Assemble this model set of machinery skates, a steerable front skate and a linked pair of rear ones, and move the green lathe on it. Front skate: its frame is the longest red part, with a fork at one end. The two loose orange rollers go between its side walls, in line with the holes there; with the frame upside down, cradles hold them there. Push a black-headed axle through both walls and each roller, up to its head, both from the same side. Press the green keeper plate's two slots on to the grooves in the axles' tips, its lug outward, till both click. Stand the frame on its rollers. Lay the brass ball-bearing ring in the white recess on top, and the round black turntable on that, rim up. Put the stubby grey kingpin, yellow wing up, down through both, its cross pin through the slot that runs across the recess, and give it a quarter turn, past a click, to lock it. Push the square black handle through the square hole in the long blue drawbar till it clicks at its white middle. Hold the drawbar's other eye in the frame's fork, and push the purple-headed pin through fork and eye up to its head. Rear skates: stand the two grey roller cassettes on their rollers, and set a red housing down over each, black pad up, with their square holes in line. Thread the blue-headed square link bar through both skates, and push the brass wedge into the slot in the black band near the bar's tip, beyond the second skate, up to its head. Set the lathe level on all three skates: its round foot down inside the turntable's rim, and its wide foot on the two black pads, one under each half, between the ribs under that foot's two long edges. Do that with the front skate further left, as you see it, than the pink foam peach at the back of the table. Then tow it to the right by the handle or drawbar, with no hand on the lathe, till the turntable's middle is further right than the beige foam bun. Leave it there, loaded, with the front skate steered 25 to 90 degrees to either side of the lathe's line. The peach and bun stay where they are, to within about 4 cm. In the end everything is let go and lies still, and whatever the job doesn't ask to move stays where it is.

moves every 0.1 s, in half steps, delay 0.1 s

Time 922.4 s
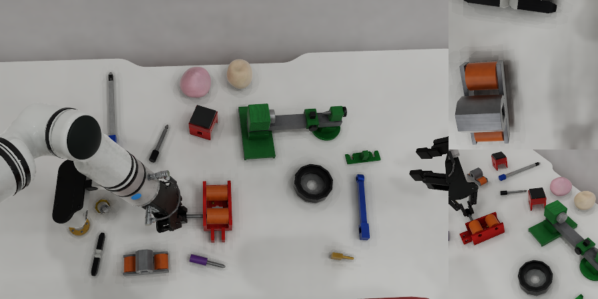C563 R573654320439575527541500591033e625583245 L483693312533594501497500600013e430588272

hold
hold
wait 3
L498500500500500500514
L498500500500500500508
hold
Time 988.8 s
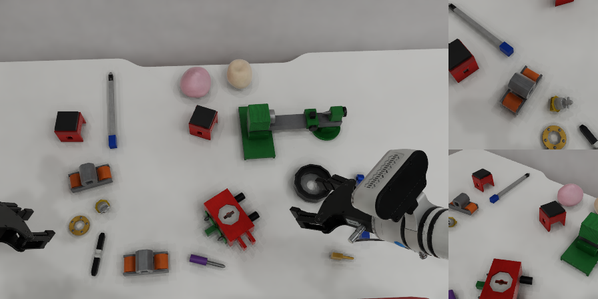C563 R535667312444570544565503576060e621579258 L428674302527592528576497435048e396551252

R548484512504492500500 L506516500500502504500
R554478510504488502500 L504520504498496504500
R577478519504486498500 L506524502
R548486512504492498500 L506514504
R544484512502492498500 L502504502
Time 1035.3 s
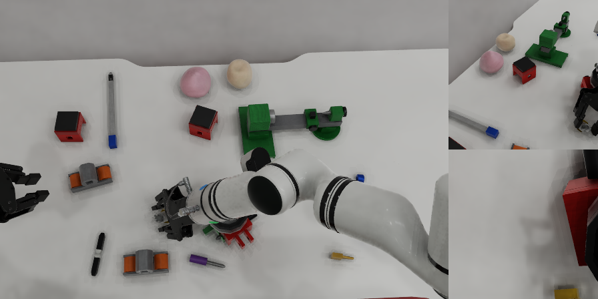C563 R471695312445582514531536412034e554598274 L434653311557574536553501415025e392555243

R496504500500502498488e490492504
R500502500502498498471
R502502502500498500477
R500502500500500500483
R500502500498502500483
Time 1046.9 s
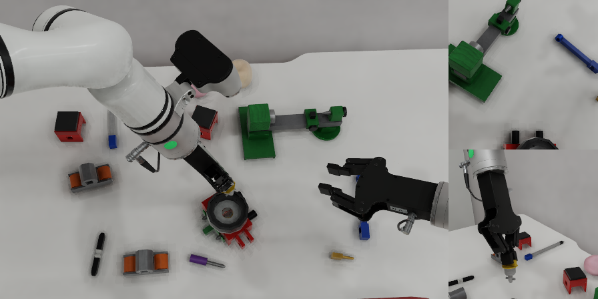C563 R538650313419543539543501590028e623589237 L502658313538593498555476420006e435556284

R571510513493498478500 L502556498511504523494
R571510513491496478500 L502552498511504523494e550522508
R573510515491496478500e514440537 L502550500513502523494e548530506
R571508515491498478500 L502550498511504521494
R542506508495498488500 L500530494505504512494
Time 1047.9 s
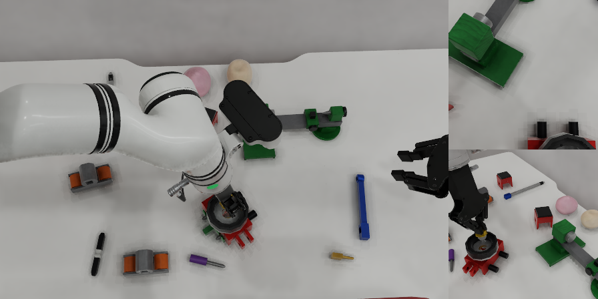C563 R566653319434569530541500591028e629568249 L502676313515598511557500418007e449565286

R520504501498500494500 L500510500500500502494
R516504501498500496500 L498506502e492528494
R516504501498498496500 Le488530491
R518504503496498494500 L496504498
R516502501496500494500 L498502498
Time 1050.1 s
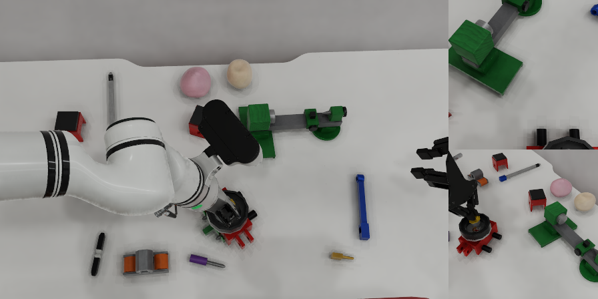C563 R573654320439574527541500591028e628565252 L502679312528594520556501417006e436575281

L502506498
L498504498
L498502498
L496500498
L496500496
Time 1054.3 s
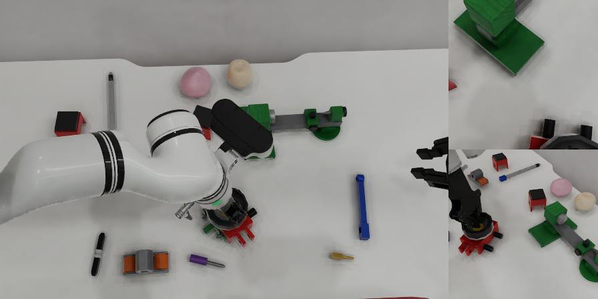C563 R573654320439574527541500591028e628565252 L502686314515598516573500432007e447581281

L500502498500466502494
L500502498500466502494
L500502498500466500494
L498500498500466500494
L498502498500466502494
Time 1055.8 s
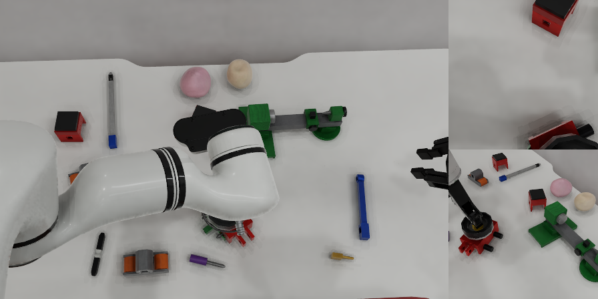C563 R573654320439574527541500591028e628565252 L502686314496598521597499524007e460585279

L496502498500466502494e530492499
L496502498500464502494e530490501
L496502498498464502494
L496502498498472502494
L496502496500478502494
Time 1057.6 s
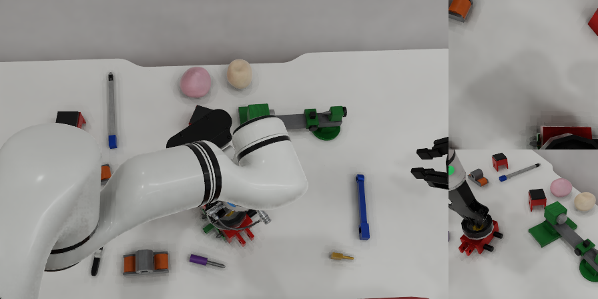C563 R573654320439574527541500591028e628565252 L502686314488598518580499560007e468584278

L496502498
L496502496
L496502496
L496502496
L496502498500500502514
L496502498500500502506
L498500496
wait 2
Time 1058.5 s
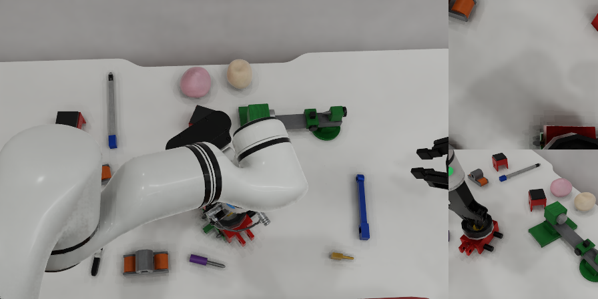C563 R573654320439574527541500591028e628565252 L501686313488598517580500560012e468584278

hold
hold
L502488500
L502478498
L506466494
L510460490
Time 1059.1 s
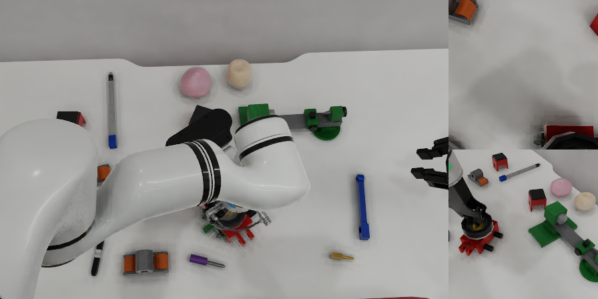C563 R573654320439574527541500591028e628565252 L501683313487598518580500560012e467583279

L517452485
L521446477
L525446473e505458516
L525448473e509458514
L515470487
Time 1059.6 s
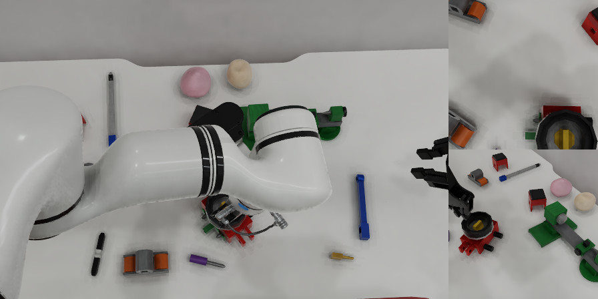C563 R573654320439574527541500591028e628565252 L505671307487598517580500560012e466576282

L506490496
hold
hold
R496508498506514498495 L486496499500512496500
R492514494512526499495 L470492501500522494500
R489520483512532499500 L448492506500530492500
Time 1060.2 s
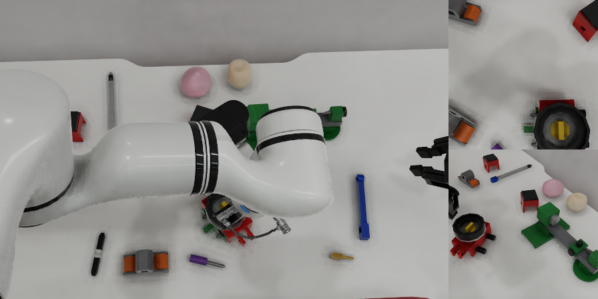C563 R572654321441574534547497588026e629565249 L505668306490598518584498555012e463573283

R489522485512536499500 L444490506502534490500
R487522485510536500500 L438490505504536492500
R487524481508536502500 L440490503504536492500
R485524483504536504500 L440490503506536490500
R481526481500536506500 L438488503506536490500
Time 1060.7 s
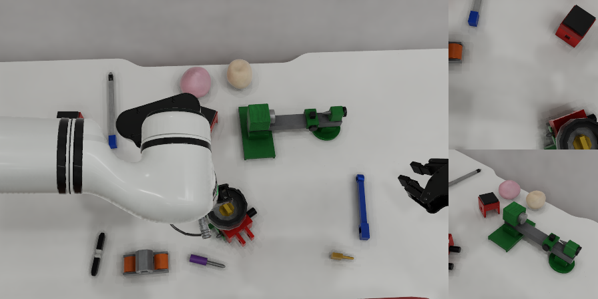C563 R570660318456570557572489568024e631565242 L491665307504597522596491525012e438570283

R481526485496538506500 L436490501506534492500
R481528483492536506500 L436490503508534492500
R479526483488534503500 L438490503510534492500
R481524483484534503500e479550517 L438488503512532493500
R479522485482532503500e477548517 L438488503512532493500
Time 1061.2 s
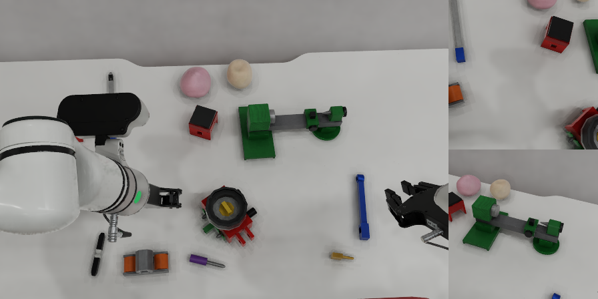C563 R567667314475573564591495542024e627573249 L477662308519595526598483490012e415563273

R483522487478534505500 L436490501512532493500e431472433
R482520489478530503500 L436490503514530493500e439472431
R482518491478528501500e464530544 L436490503514530493500
R484518491474526499500 L436488505516530495500
R484516493474526497500 L434488507516526495500
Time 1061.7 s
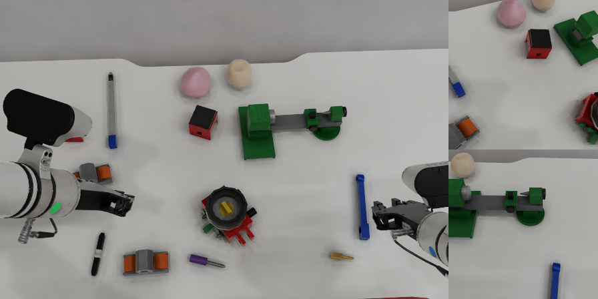C563 R565673310490585552599502515024e620582258 L462659308534590529587482455012e400556257

R488514499474526495500 L434488507516526493500
R488516497474526495500 L432490507518524493500e462540416
R494518506482518495500e463512532 L430488505520526491500e466558408
R494522508490510498500 L434492499516522491500
R498516502494506500500 L458496498508510494500
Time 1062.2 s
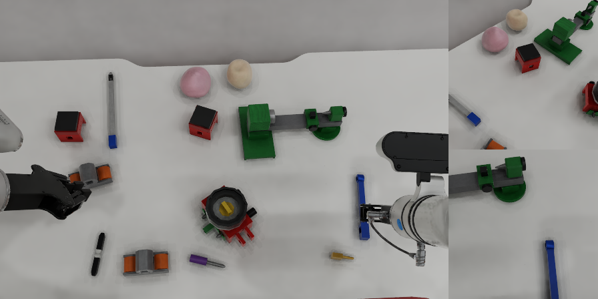C563 R563679309503594534600499494024e610584270 L446656310547582533568490427012e392559241

R498506500 L470496501508508496500
L472494503512514497500
L466498503510512496500
L474498499508510496500
L486498501504504496500
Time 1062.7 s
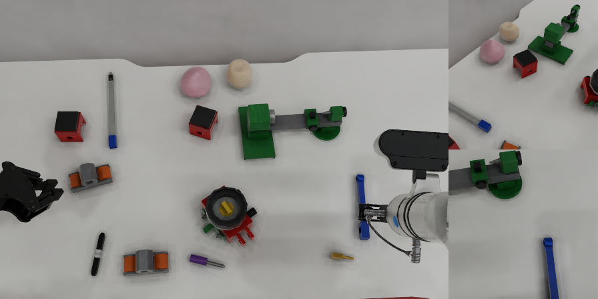C563 R563680309504594533600498494024e609585270 L439654310552578534559495420012e391566234

L488498501502502498500
L488498501506506498500
L486498501506506498500
L486500499504504498500
L486496501506506498500
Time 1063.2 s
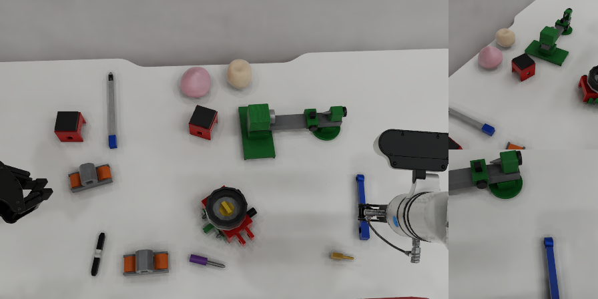C563 R563680309503594533600499494024e609585270 L436654310556575535554499416012e392569233

L488498501504504498500
L494500502
hold
hold
hold
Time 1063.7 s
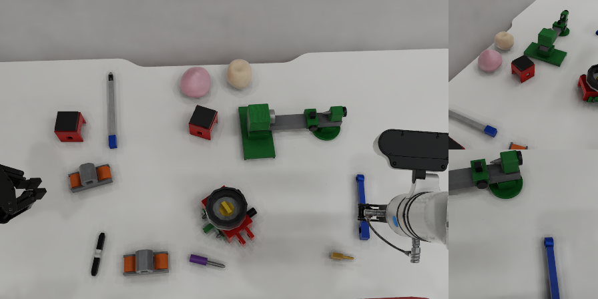C563 R563680309503594533600499494024e608585270 L434654310557574535553500415012e392570233

R499514514
R501528526
R504542536
R506548536
R505534524
R503530516
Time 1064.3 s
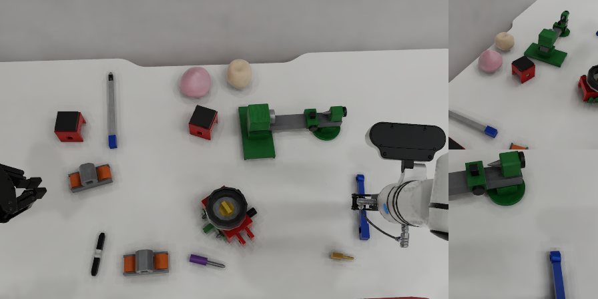C563 R563687317503594533600499494024e605588271 L434653310557574535553500415012e392570233

R501532514
R503530512
R502518506
R502516504
R502516504
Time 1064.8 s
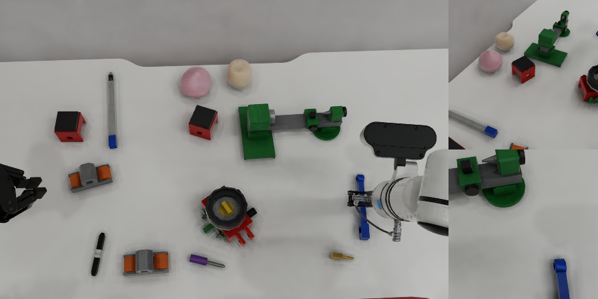C563 R563693320503594533600499493024e602590271 L434653310557574535553500415012e392570233

R502516504
R502510502
R502510502
R502514502
R502514500
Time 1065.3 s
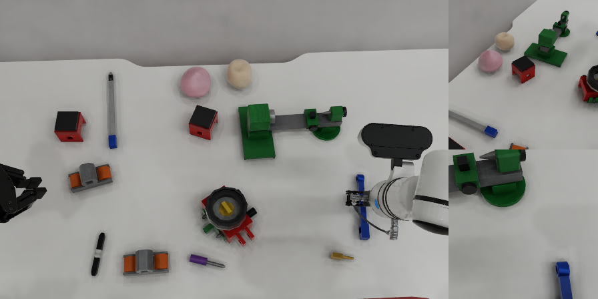C563 R563697321503594533600499493024e601592271 L434653310557574535553500415012e392570233

R502510500500498498490
R502506500500498498490
R502504500500500500480
R502502502500500500486
R502502500500500500492
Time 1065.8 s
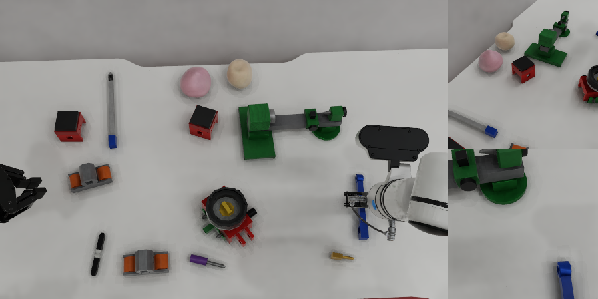C563 R563698322503594533600499494010e600592271 L434653310557574535553500415012e392570233

R502502498500500500492
R502502498500500500492
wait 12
R502484498 L504510494490492504509
R500468498 L511518488480482509509
R480454503498510506492 L515524483475480513507
R456448508493520512492 L515522483475480513500
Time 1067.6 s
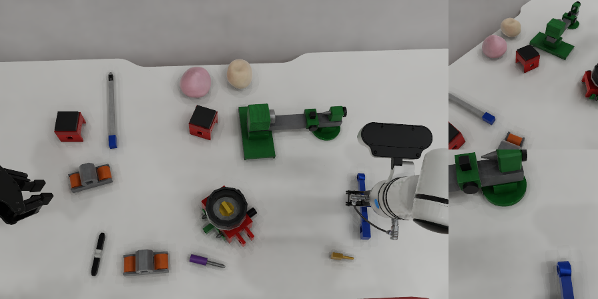C563 R563695321503595532600500493010e601591272 L435656309551579533561493421020e392566235

R464464508496514510492 L508514490486490509500
R462472508496516510492 L508512492488492509500
R450470502491524514492 L509518488481482511500
R448470508493518512492 L510514490486488509500
R450472506491518512492 L508514492488488509500
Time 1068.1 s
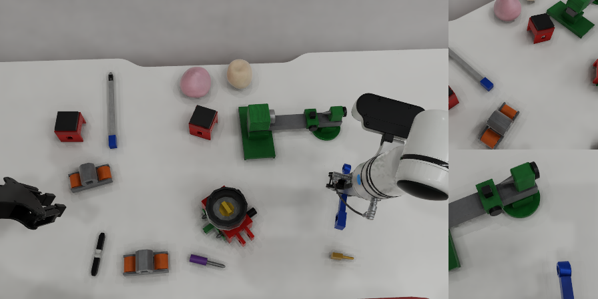C563 R551686322498596527596509475010e597588276 L438660306540588525574485434021e392558242

R446468504489524514492 L509520488483480513500
R450472506493520512492 L511514488487488511500
R452472506492520510492 L512512493487488511500
R444468504489524512492 L509518488483480513500
R450470508493518512492 L514514491490488510500
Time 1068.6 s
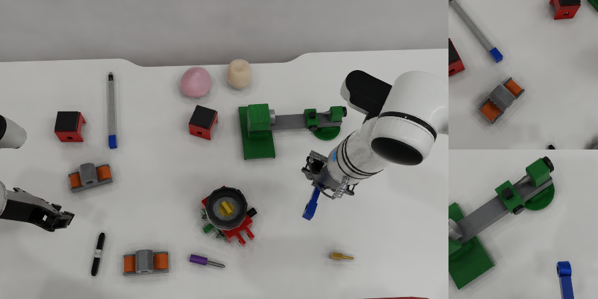C563 R539679323492598520588516456010e590587281 L440665303527594518586485451021e396553252

R452474504492520510492 L512514491490488510500
R446470504487526511492 L511520486485480513500
R446472504489518512492 L513516489487486511500
R452472504490520510492 L513516489489488512500e517524525
R446468504488524509492 L509520486487480515500e521534525
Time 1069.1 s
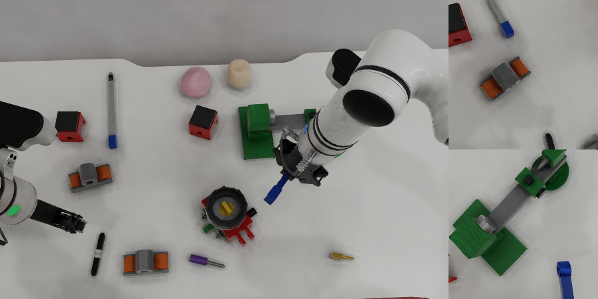C563 R526672324486598513577520439010e581585284 L443669301516598511594488467021e402553262

R448470506490518508492 L513516489489484512500
R458476504492516506492 L510514492492488510500
R464480502492516506492 L504514496494486510500
R464480500492514506492 L504514492494488510500
R472484501492512506492 L504510494494490510500e514528511
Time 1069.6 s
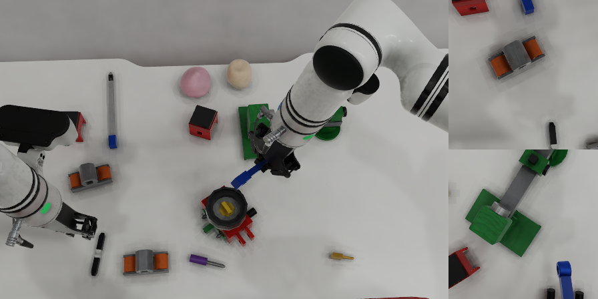C563 R515666325481598508564518425010e573582287 L445672299505600504598495483021e407558267

R476486501494510504492 L502508496496494508500e510530504
R482490501496508502492 L502512496498494504500
R484490499496506502492 L498514494498496502500
R486492499496506502492 L498514496498496502500
R486492501498506502492 L498514496498496504500
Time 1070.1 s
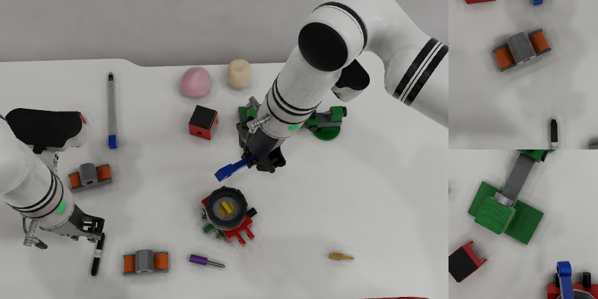C563 R509663326479598505557516419010e568580288 L446675298501600502599499489021e410563269

R486492499498504502492 L498512496498496504500
R488492499496504502492 L500510498
R494496500 L496506498e500516498
L496504498e500512496
L498502498
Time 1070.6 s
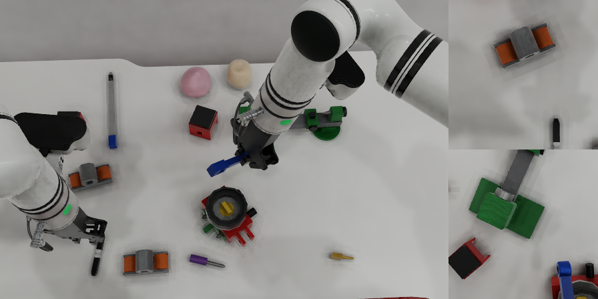C563 R507662326478597504554515417010e565579289 L446677298499600501600501490021e411566270

hold
hold
L500518506
L499536514
L499554518
L499560518
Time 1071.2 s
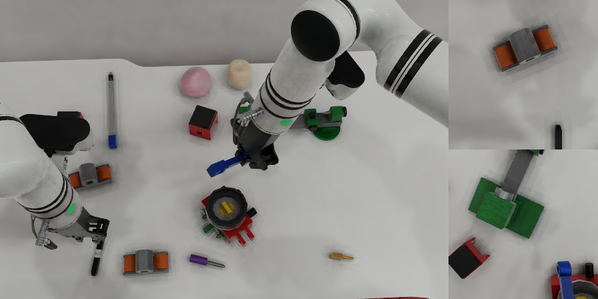C563 R507662326478597503554515417010e565579289 L446683300499600501599501490021e413570271

L502542510
L502534506
L500534506
L498536502e514536493
L498522500e508528492
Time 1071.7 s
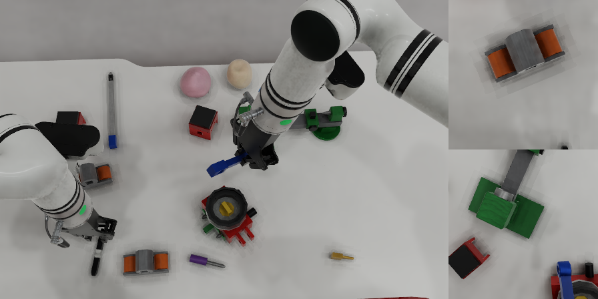C563 R507662326478597503554515417010e565579289 L446692303499600501599501490021e418577271

L500516498
L500516500
L500518500
L500512500
L498512498
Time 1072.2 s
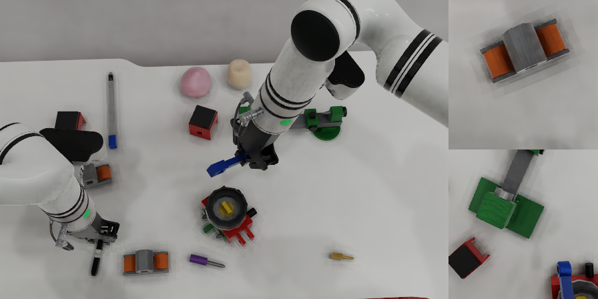C563 R507662326478597503554515417010e565579289 L446696303499600501600501490021e419581270

L498514500
L498514498
L500508498498500502490
L498506498498500502490
L500504500500500500481
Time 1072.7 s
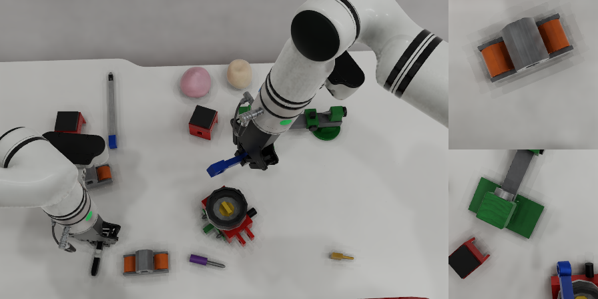C563 R507661326478597503554515417010e565579289 L446698303499600500600501490016e420583270

L500502500500500500487
L498502498500500500492
L500502498500500500492
L500502498500500500492
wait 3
L500486500
L500470500
L511452513506494492492
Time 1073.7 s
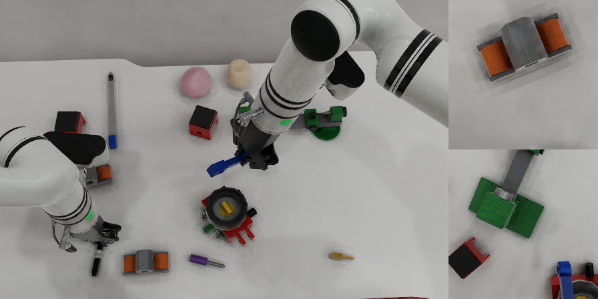C563 R507661326478597503554515417010e565579289 L446697302498600500600501491008e420582270

L527442525515488483492
L536442536519484475492
L538446538519484473492
L542446540519482471492
L544448538517482471492
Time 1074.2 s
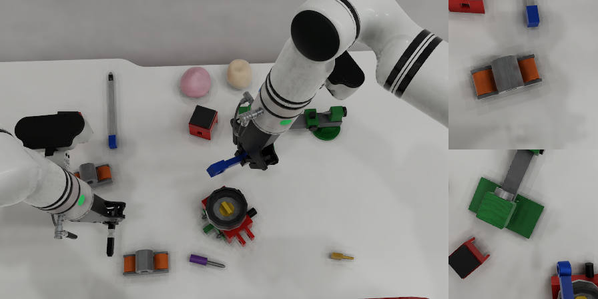C563 R507661326478597503554515417010e565579289 L454684309516598514599484502008e410576265

L544448538515484471492
L544448538515484469492
L542446540515484469492
L542448538515484469492
L544448538513484467492e486522465
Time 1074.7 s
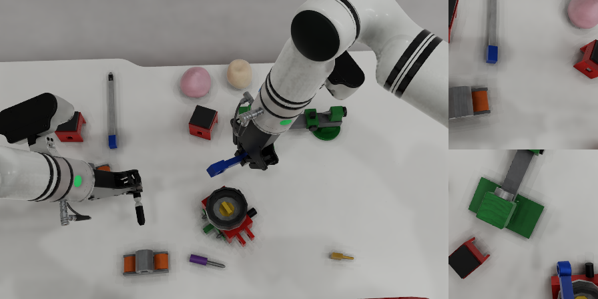C563 R507661326478597503554515417010e565579289 L466671319538587531590457511008e404576257

L544448538511484466492
L546448538512484464492
L546448538512486464492
L542448538510484464492
L542448540508486464492
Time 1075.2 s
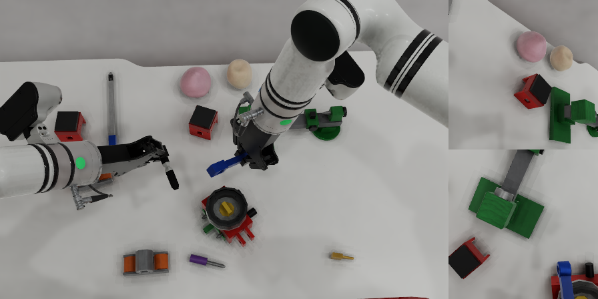C563 R507661326478597503554515417010e565579289 L478658328557569545571431515008e403583250

L546452536508488462492
L549456532508488462492
L533480513503492476492
L518500499498496490492
L508508494
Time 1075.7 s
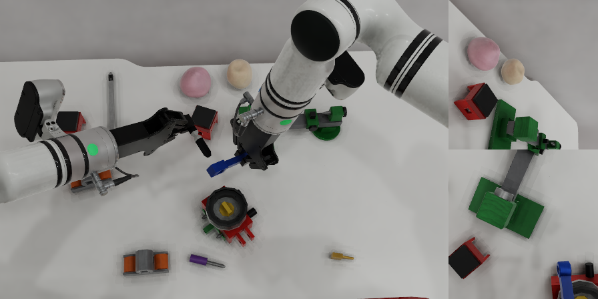C563 R507661326478597503554515417010e565579289 L488649335568550554550415515008e408594245

L508508492
L508508492
L506504494
hold
hold
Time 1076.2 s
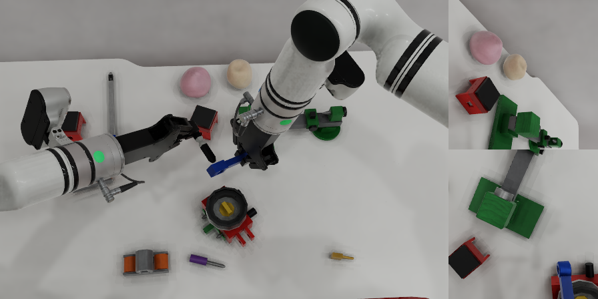C563 R507661326478597503554515417010e565579289 L489651334568549554550415516008e408595244

hold
L504502496
L508506492
L510506490
L511502488
L509500486
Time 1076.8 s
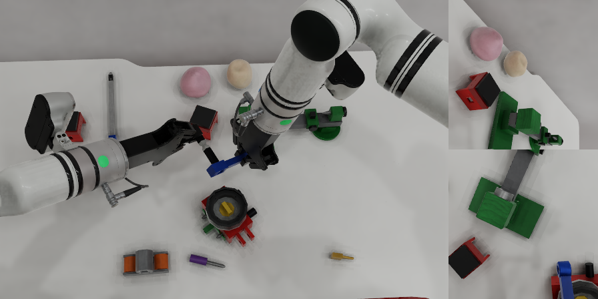C563 R507662326478597503554515417010e565579289 L491652332568549554550415516008e408595243

L511502484
L513504483
L511504482
L513504479
L511504482
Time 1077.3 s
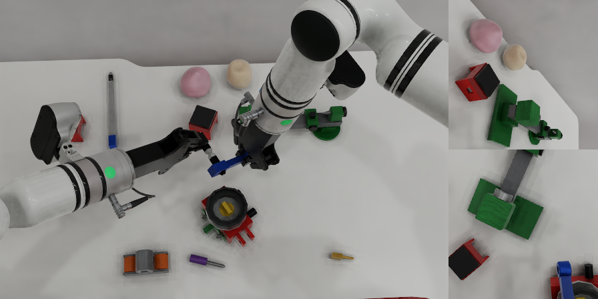C563 R508662326478598503554515417010e565579289 L493652329568549554549414516008e408595242

L507502488
L506502490500502498492
L509502488
L509502488
L511502486
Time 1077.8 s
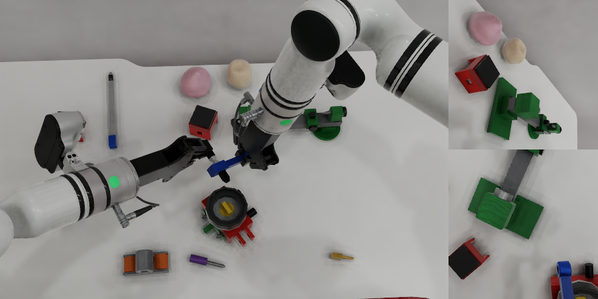C563 R507662326478597503554515417010e565579289 L495653326569549554549414515009e407595241

L511502484
L509502488
L504500494
hold
hold
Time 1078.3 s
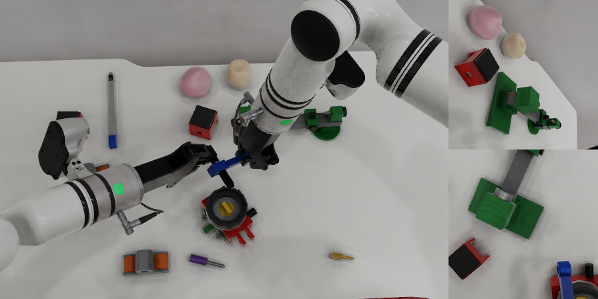C563 R507662326478597503554515417010e565579289 L496653324569549554549414515009e407595241

hold
L502500496
L502500496
L502500496
hold
hold
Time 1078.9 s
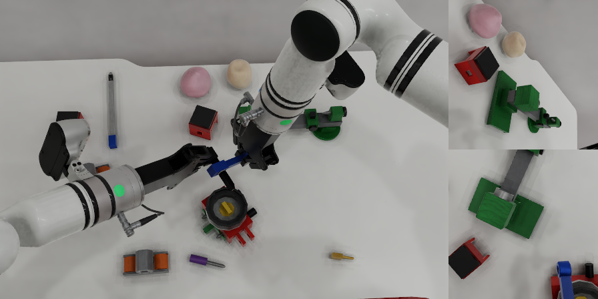C563 R507662326478597503554515417010e565579289 L496653324569549554549414515009e407595240

hold
hold
L500500500500500500514
L500500500500500500507
L500500500500500500505
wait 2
